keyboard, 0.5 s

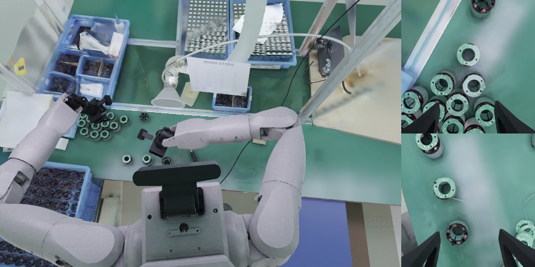R -214 1143 360, -36 93 10, 33 3 94, 62. L -479 1149 525, 33 93 15, 43 0 -90, 55. Camera 1306, -1 94 35, 100 1 0

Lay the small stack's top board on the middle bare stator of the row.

esc
